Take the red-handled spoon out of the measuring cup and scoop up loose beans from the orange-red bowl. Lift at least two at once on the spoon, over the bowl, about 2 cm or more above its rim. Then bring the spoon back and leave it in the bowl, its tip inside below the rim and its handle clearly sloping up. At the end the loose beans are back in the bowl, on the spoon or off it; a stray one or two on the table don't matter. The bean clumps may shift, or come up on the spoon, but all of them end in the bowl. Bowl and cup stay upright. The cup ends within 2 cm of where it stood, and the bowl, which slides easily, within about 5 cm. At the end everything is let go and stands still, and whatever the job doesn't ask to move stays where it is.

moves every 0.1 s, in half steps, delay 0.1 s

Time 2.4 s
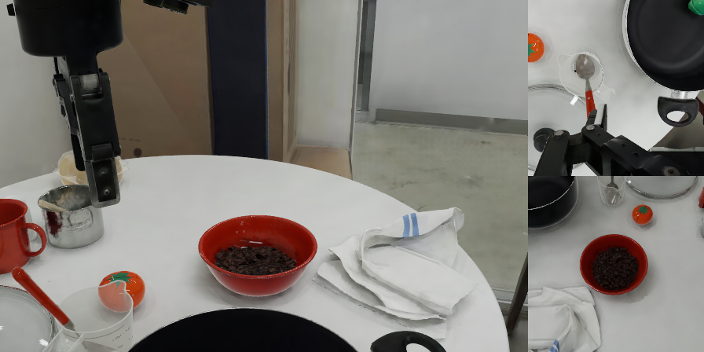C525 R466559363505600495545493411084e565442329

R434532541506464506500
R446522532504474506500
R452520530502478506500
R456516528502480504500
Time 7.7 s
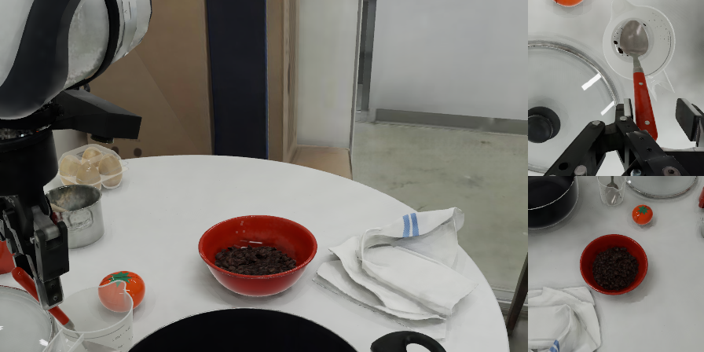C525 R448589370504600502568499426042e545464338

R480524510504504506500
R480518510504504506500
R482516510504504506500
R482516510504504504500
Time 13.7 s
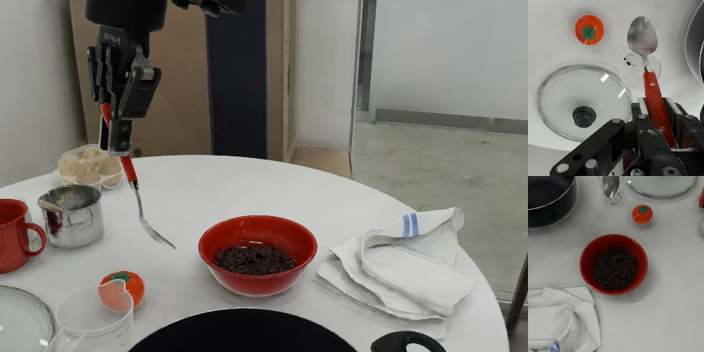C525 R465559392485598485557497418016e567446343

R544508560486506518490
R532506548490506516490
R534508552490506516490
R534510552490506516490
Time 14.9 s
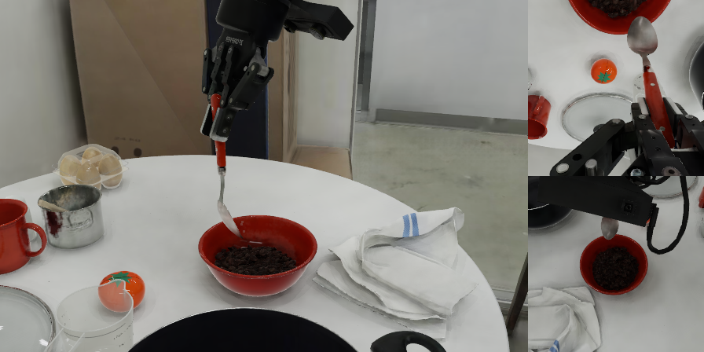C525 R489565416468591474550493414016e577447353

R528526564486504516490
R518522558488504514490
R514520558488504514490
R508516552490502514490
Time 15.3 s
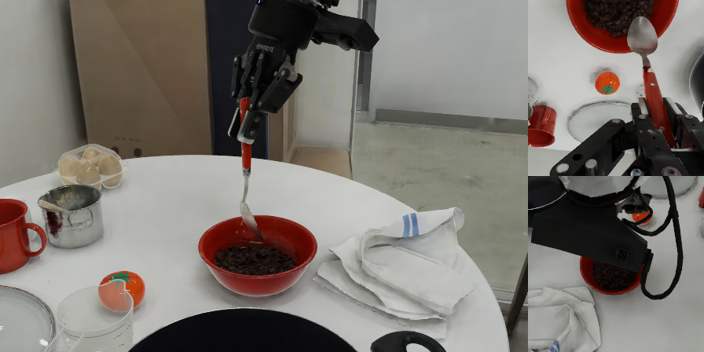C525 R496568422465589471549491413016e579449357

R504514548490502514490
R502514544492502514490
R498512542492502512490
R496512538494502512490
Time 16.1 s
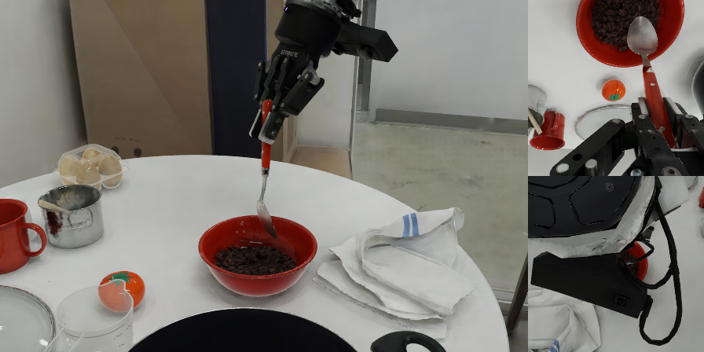C525 R501570428461587468547489412016e581452362

R492508530496500510490
R488506526496500510490
R486506522496500510490
R484504520496500508490
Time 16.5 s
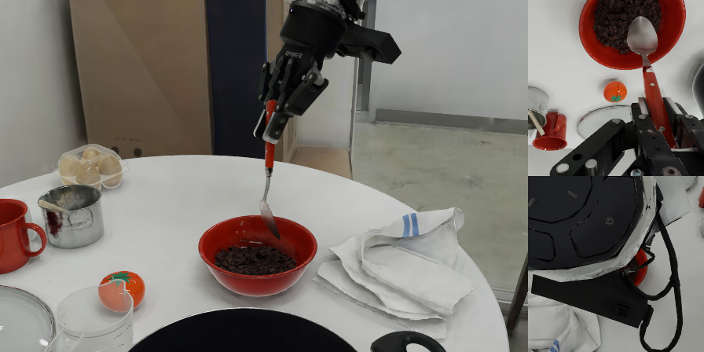C525 R502571429460586468547489413016e581453363

R484504520498500508490
R486504520498500508490
R488506518498500506490
R494506514
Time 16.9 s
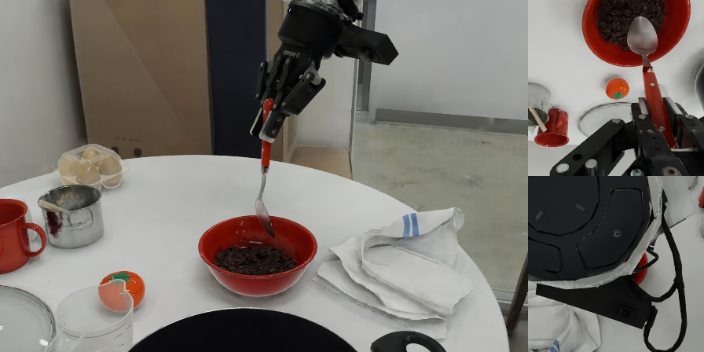C525 R500571431458585467547489413016e581454364

R496504508
hold
hold
R500496498
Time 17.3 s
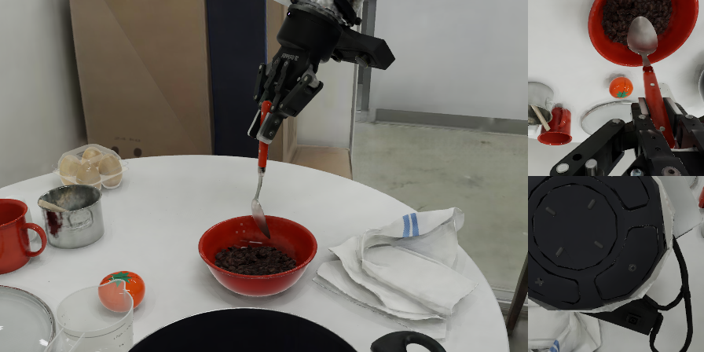C525 R500572432457584467548489413016e580456365

R502496496
R502498496
R502498496
R502498496
R502498496
R502498496
R502498496
R502498496
R504498496
R504498498
R504498498
R504498498
R504500496
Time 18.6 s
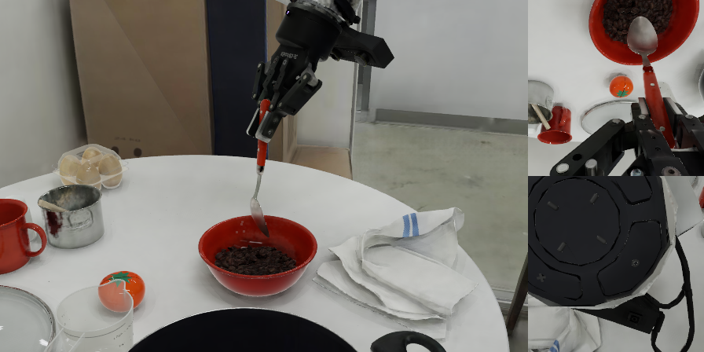C525 R500571432458584467548489413016e580456365

R502500498
hold
hold
hold
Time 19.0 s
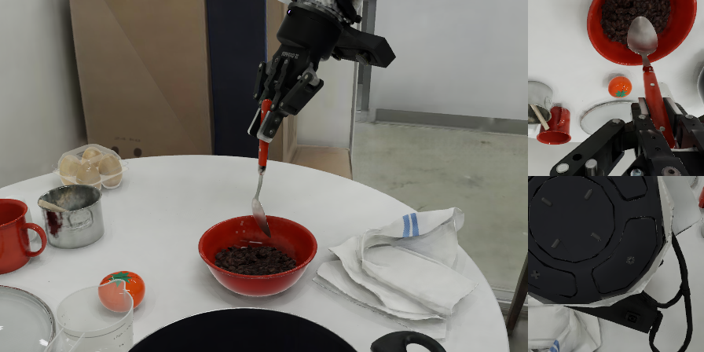C525 R500571431458584466548489413016e580455365

hold
R500518494502504502490
R500532488502506502490
R502544488506506504490
R502548488510504506490
R500544490512502506490
R500540490512500508490
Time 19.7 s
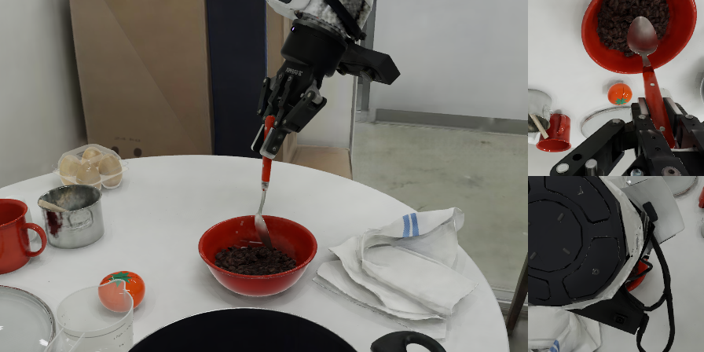C525 R501578429457585469545491411016e580455365

R500534492512500508490
R502532494512500508490
R506530498512500508490
R510530498512498510490
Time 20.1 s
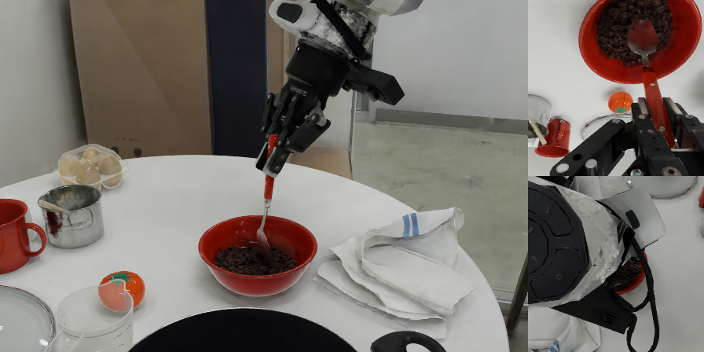C525 R502582428455585473545495411016e580455364

R512532502512498506490
R514536506512498502490
R508536510510500494490
R500534512510500488490
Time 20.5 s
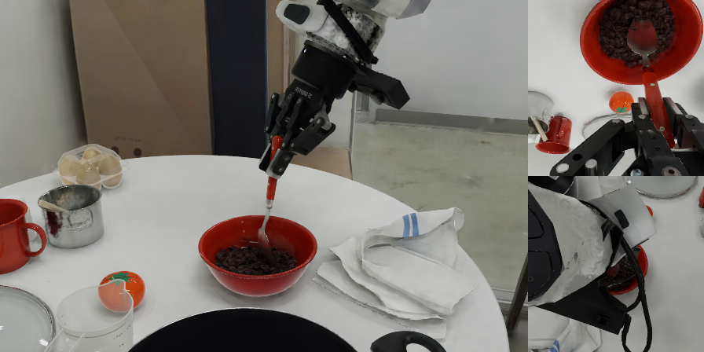C525 R504583428454586476545499411016e580454363

R490532508510498480490
R478524508512500474490
R466522506514500470490
R462520506516500468490
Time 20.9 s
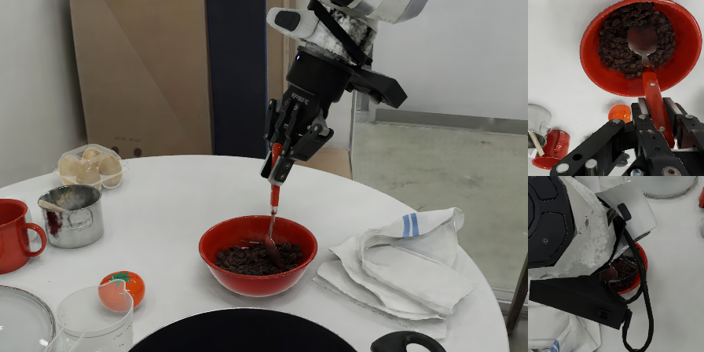C525 R503585427463591479546498411016e577454362

R460522504520502466490
R460524502522502466490
R458526502524502464490
R456528504524502464490
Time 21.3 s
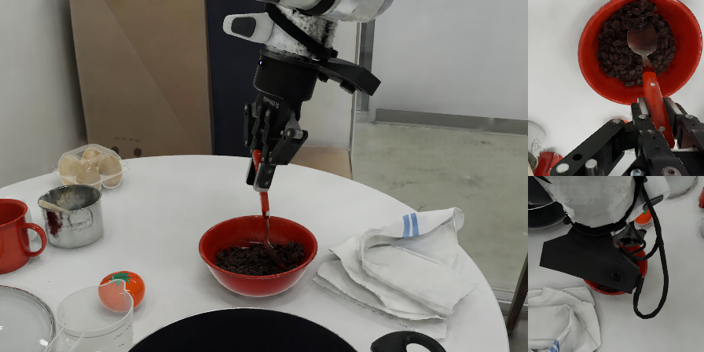C525 R498586424480597487546497411016e569455357

R450532508524502462490
R446538510526502460490
R444544508524500458490
R442548504524500454490
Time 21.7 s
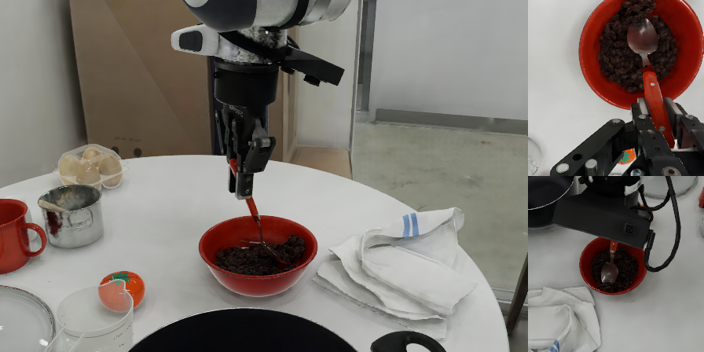C525 R492588422499600499545499411016e559457351

R442552504526500452490
R442554504528500450490
R442560506530500450490
R444564506530500448490
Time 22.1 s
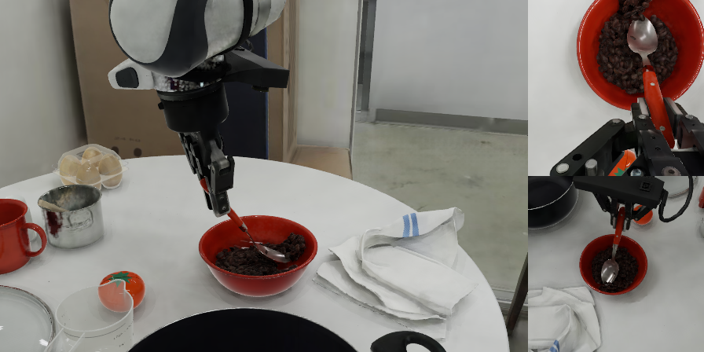C525 R486592418523597510545498411016e547466345

R446568510532500448490
R448570512532500448490
R448568512534500448490
R450564508534498448490
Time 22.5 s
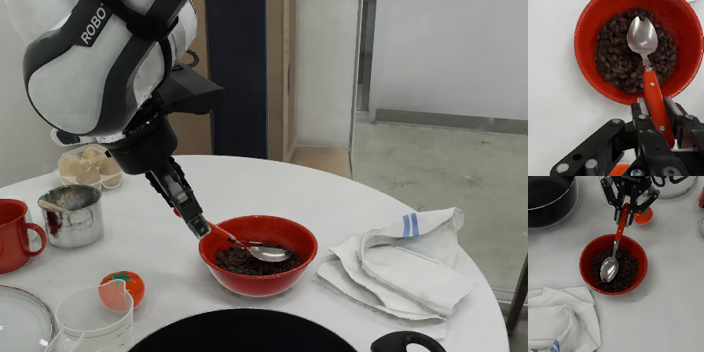C525 R481598415547586521544498410016e536482340

R452534506530498458490
R452504502524498470490
R456464500518498482490
R464434496512498488490
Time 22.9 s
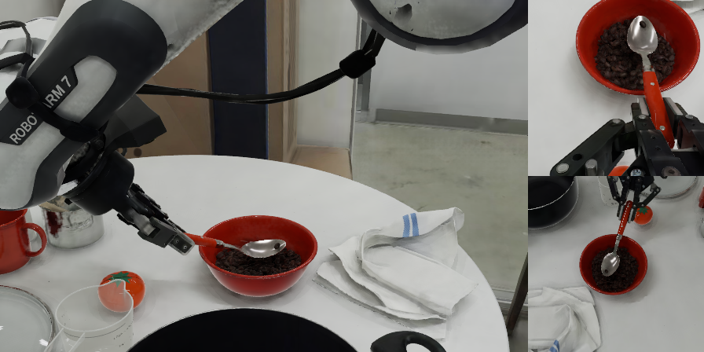C525 R475597412562572531545500411016e530499337

R476448502508500492490
R488474506504500496490
R496500510
R504514512
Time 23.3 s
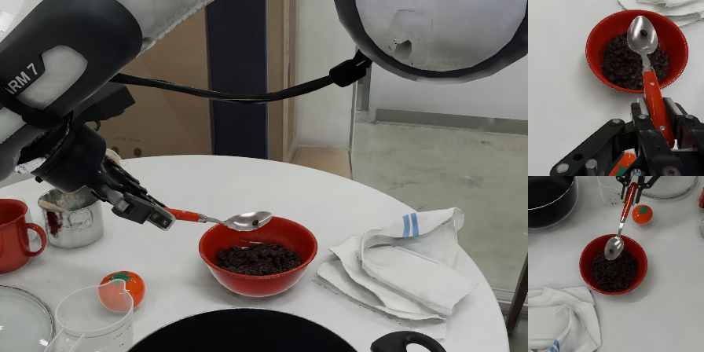C525 R472590411563571532544502410016e529501336

R506518512
R504518510
R502518510
R498514508
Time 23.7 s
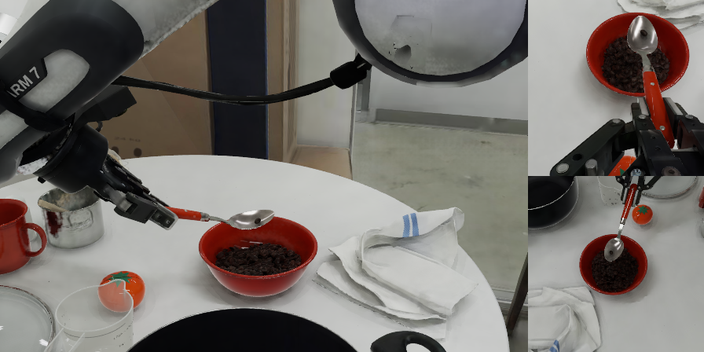C525 R473591412564570533544502410016e529502336

R496508504
R494502500
R494498498
R496496498
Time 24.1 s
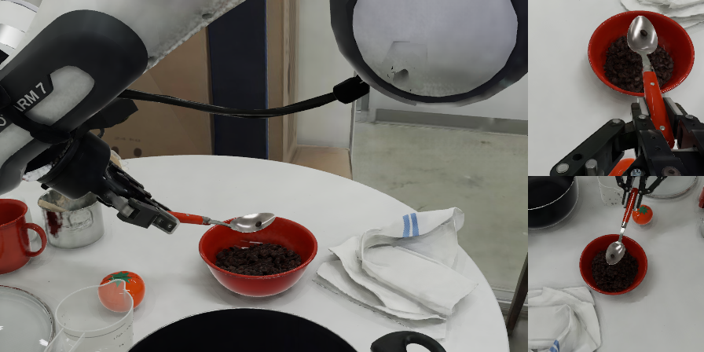C525 R473592413564570533545501411016e529504337

hold
hold
hold
hold
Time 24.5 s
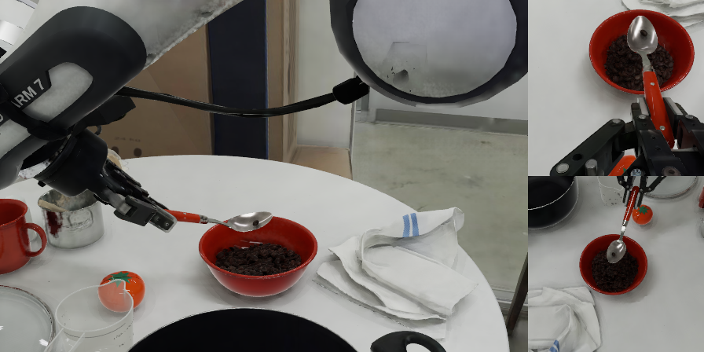C525 R473592413564570533545501411016e529505338

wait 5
R510530500496500502490
R518558502492498506490
R518560504492498506490
R518546508486498518490
R516526508482500530490
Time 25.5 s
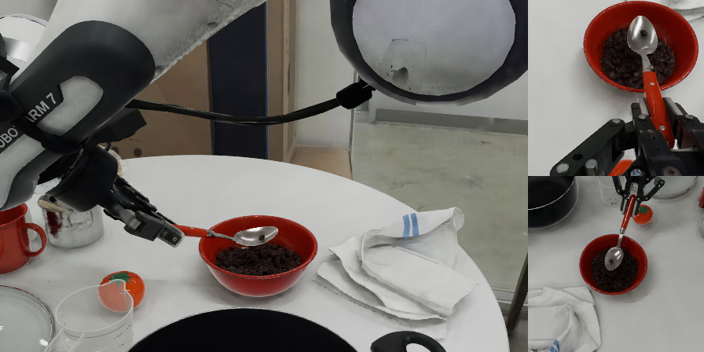C525 R475600414562572531546499411016e530503339

R518500504476500542490
R526474498470502548490
R534454488468504550490
R540444480468504550490
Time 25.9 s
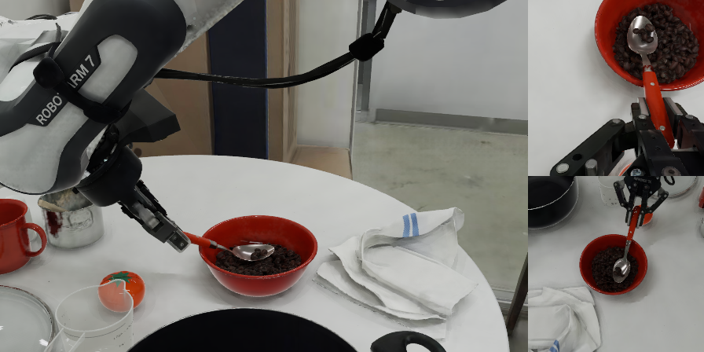C525 R476601419547585526548500412016e534491342

R542442476468504548490
R544444474468504548490
R546446476470504548490
R548448482472502548490
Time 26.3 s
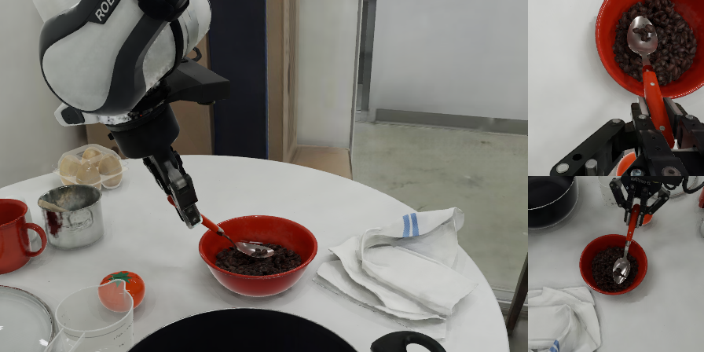C525 R480594421527595513547498412016e543473347

R550448486472502548490
R552450488474502548490
R552448492474504548490
R552444494476504546490
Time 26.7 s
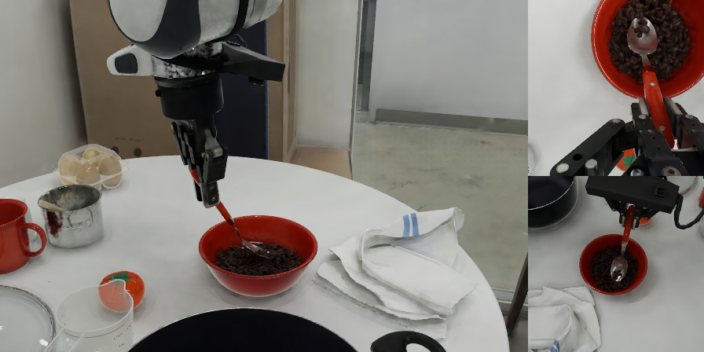C525 R485588423505600499548497412016e555462351

R538450494484516536490
R522456494492526524490
R508464490498534514490
R498472486500540510490
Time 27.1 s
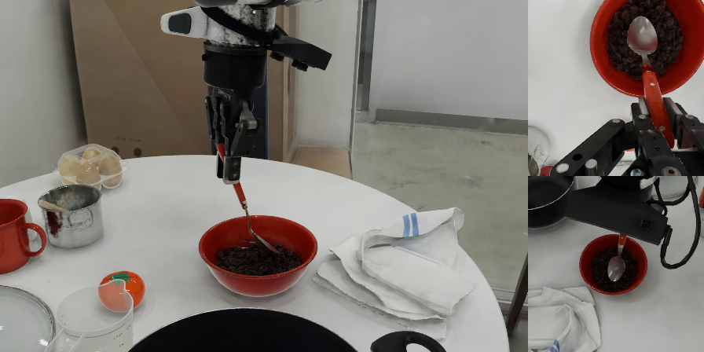C525 R490582425492599493542497409016e563456354

R498474490500544506490
R502474496500548506490
R504478502500554506490
R508482508502558506490
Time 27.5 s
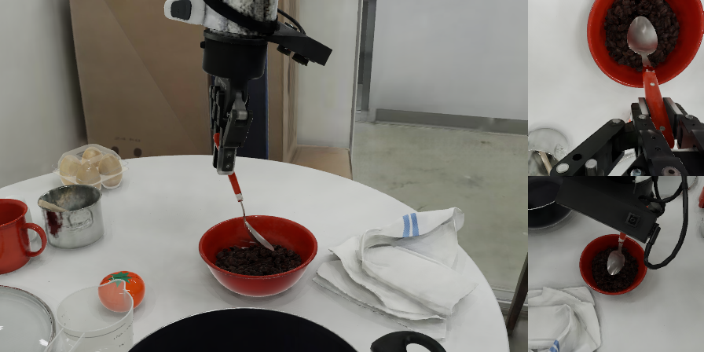C525 R488579426488599494521497402016e564455353

R510486508502562506490
R512488508502564506490
R514490508502564506490
R514488508502564506490
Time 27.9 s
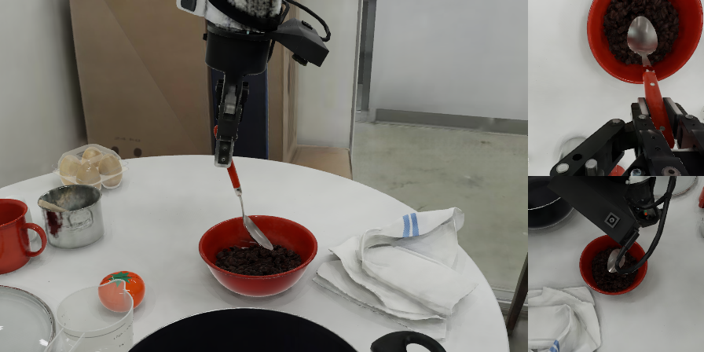C525 R488578429486599498494497400016e563454351

R516488508502564506490
R518486508502566508490
R520486506502566508490
R522486506504566508490
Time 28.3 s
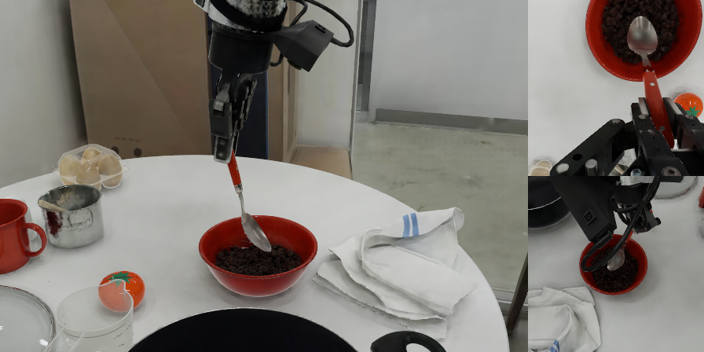C525 R489578431484599502470497405016e562454350

R524486506504564506490
R524486504504564506490
R524486502504564506490
R526486502504566508490
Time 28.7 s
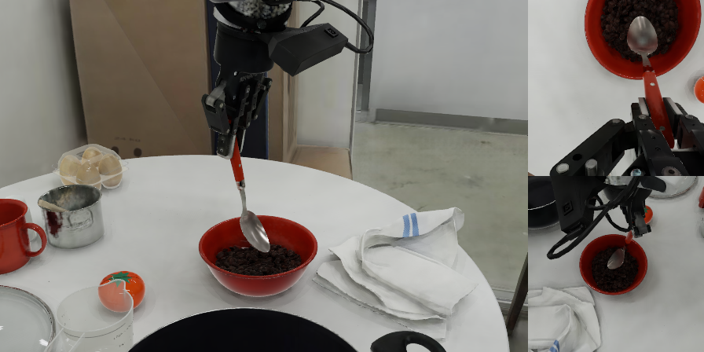C525 R490577433485598509442499419016e561453347

R526486502504566508490
R528486500504566508490
R530486500504564506490
R530486500504564506490
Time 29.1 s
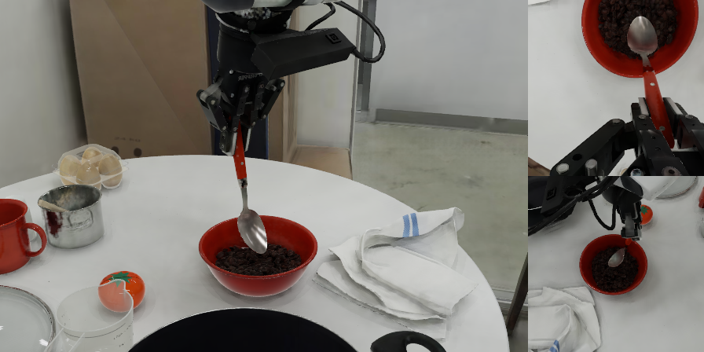C525 R492576435487598515421499438016e559452344

R530486498506564506490
R530486500506564506490
R532488498508564506490
R534488500508564504490
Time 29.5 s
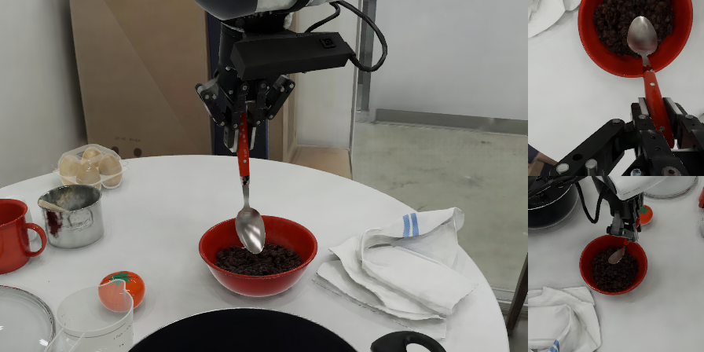C525 R494575435490598519409498460016e557452340

R534490500508564504490
R534492500508564502490
R532494500508564502490
R532496500508564500490
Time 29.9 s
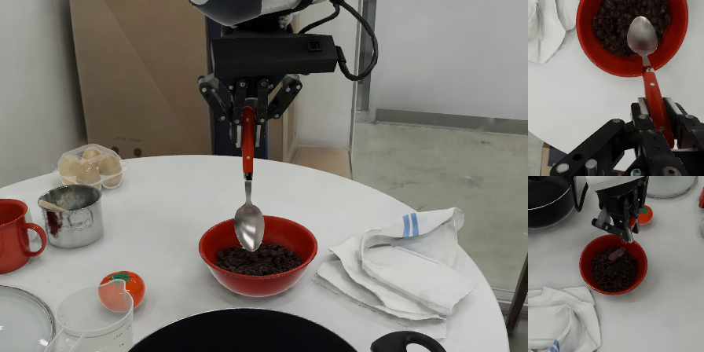C525 R496574435495597524401498487016e555452335

R534498498506562500490
R534498498506562498490
R530496492510562498490
R526494488514560496490
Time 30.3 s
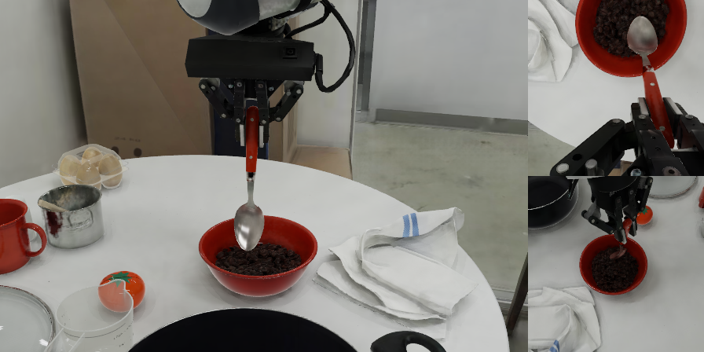C525 R498573434502596527401498514016e551453330

R520494482518560496490
R518496478518558494490
R516498478520558492490
R514496482520558492490
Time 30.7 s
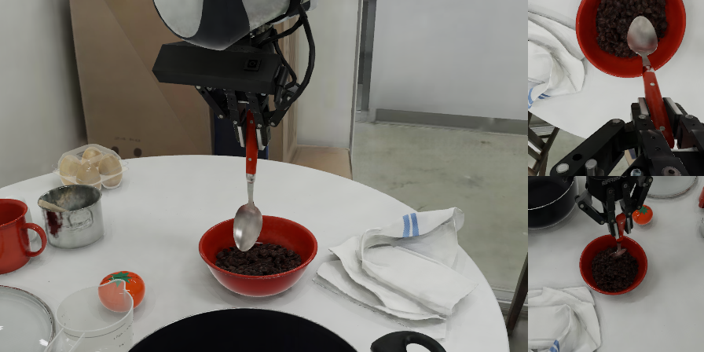C525 R499573429514594532409499542016e546456321

R510494488520558490490
R504490494520558490490
R500490500520556488490
R498488504520552488490
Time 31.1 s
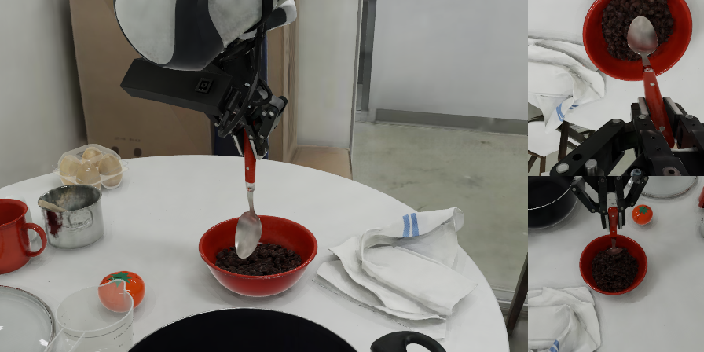C525 R498574425525591533421500561016e541461316

R498490508518544490490
R496490510516542490490
R494490510516542490490
R494488510514540492490
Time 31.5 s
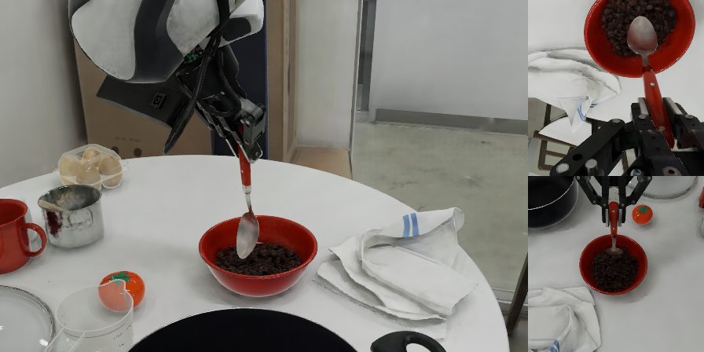C525 R497574424538587532435501576016e536469313

R494488512512530494490
R498490514508520498490
R504490516506514502490
R506490516504512504490
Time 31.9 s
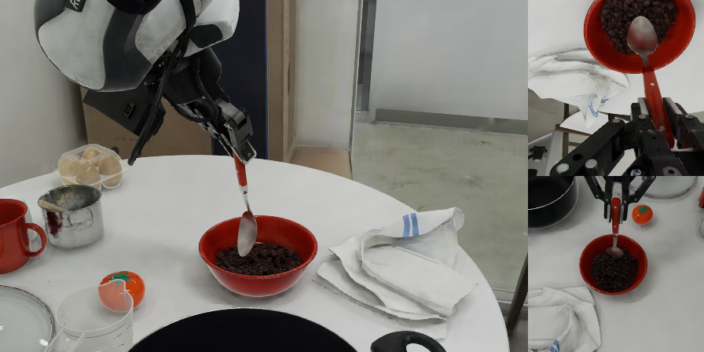C525 R496574424543584532440500580016e533473313

R506488512502510504490
R506488510502510504490
R502490508502508504490
R500496502500506504490
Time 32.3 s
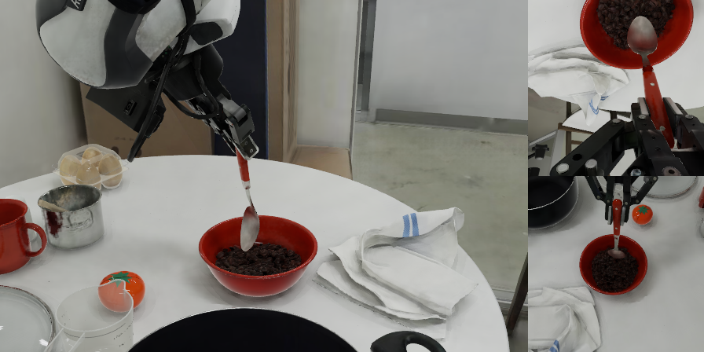C525 R497573426543584532442499582016e533473314

hold
hold
hold
hold
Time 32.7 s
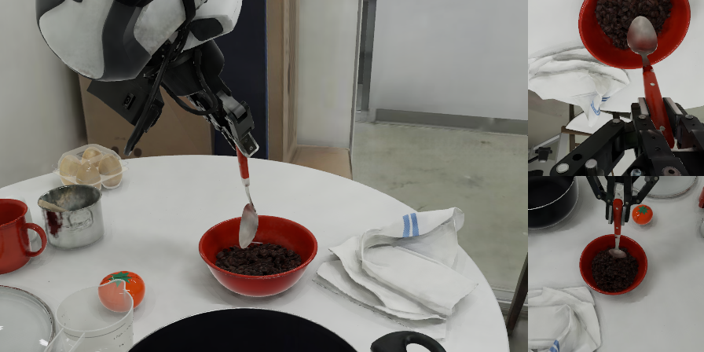C525 R496572426543585531444498583016e533473314

hold
R502508494
R504514488502500498490
R502524490
R500534490
R496538490
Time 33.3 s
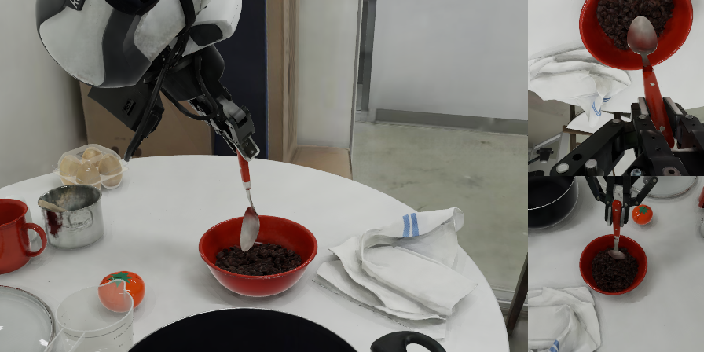C525 R497575425544584531444498583016e533474314

R494538494
R488536494
R482532496
R480530496
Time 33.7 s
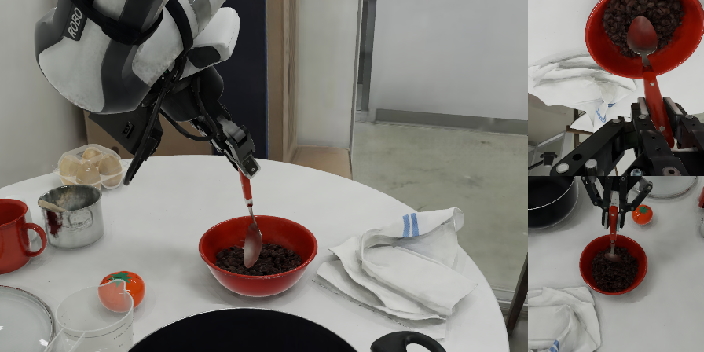C525 R497580423545584530445500583016e531477313

R478528494
R484526496498498508490
R492526494496498512490
R510526504488498524490
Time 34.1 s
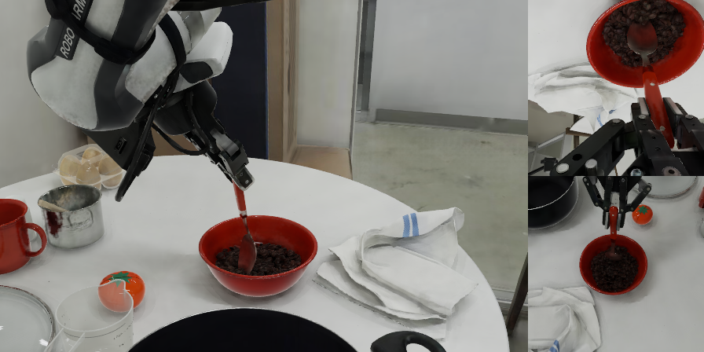C525 R495583421544584530445499583016e531478314

R526522514480498536490
R542518520472496544490
R548516520464496550490
R548520516464496554490
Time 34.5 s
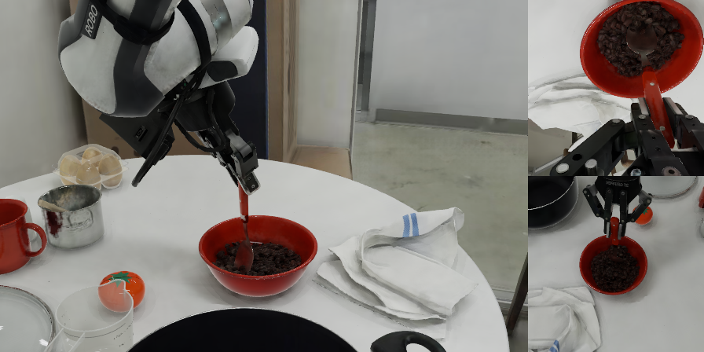C525 R499585426531592522446498584016e534473320

R544522512464496554490
R538524508466494554490
R532524506468494552490
R528526506470492552490
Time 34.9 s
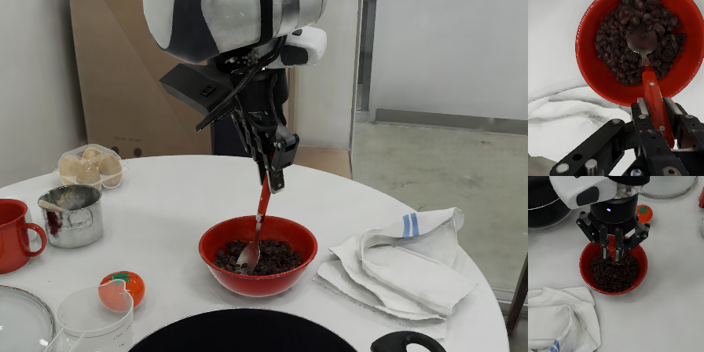C525 R506589432507600504448500585016e543465334

R526526508470494550490
R522524508472494550490
R520522508474494548490
R518524510472494548490
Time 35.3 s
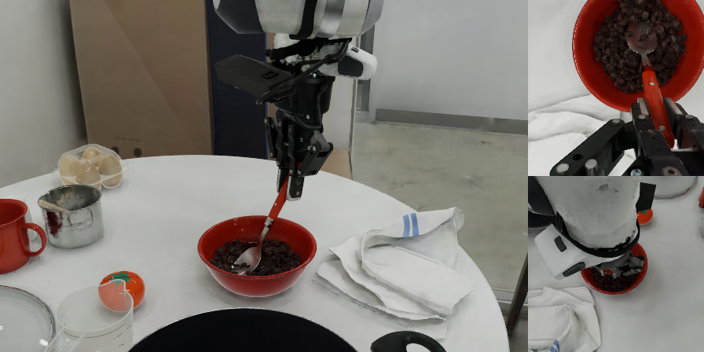C525 R511595435483598489448500585016e552464349

R518524512472494548490
R518528518472494548490
R520536522472494548490
R522542522472496546490
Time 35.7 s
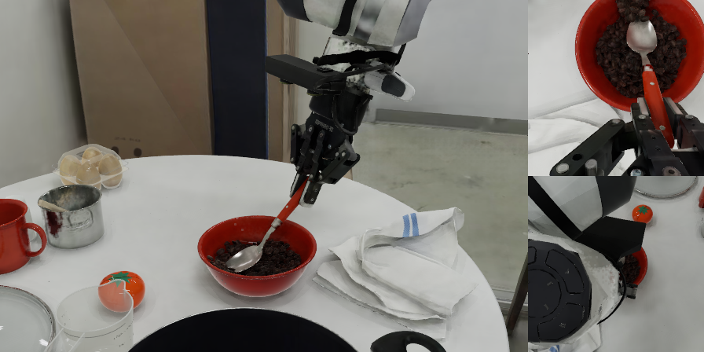C525 R515598437460588474447501585016e560467362

R524544522472496546490
R526520520478496536490
R526496520484496528490
R524458516492496518490
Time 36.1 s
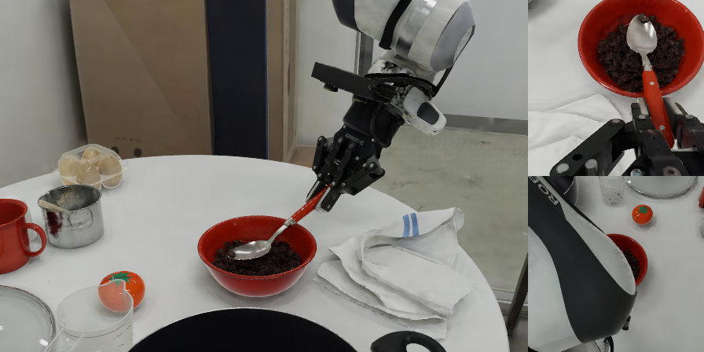C525 R522601441443573463447501585016e569473372

R522428512496496510490
R512440504498496506490
R508458494
R508482486
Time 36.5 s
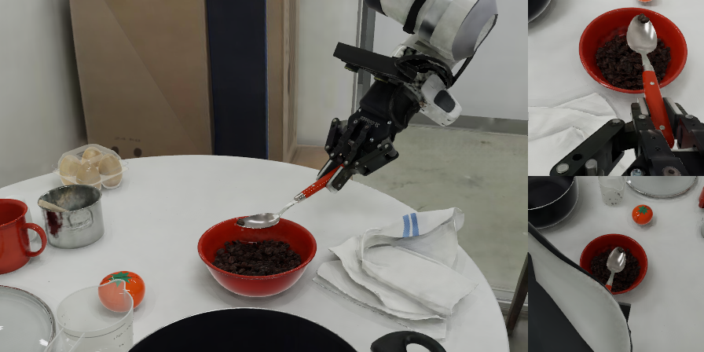C525 R523592444438568462447499585016e573473375

R508496482500496494490
R510502480500496494490
R508502482500496494490
R506500484
